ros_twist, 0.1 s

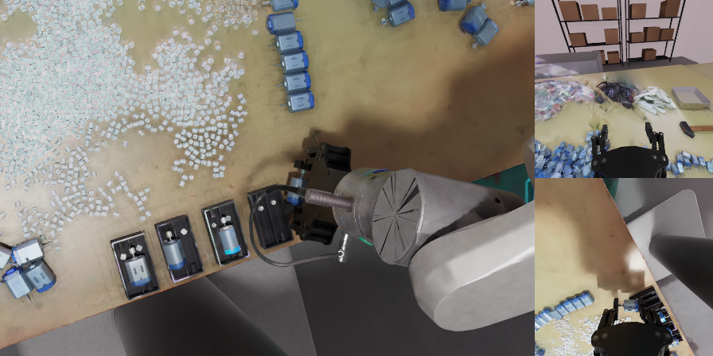R 213 -118 47, 0 0 -100, -87 49 0, 35. L 570 232 254, 96 -13 -26, -14 -99 -1, 70. Camera 346 94 694, -16 -26 -95, -27 -91 30

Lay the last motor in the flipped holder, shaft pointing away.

right_twist: {linear: {x: -0.021, y: 0.028, z: -0.004}, angular: {x: -0.05, y: 0.03, z: 0.16}}
right_gripper: {position: 0.030}
left_twist: {linear: {x: 0.000, y: 0.000, z: 0.000}, angular: {x: 0.00, y: 0.00, z: 0.00}}
left_gripper: {position: 0.070}
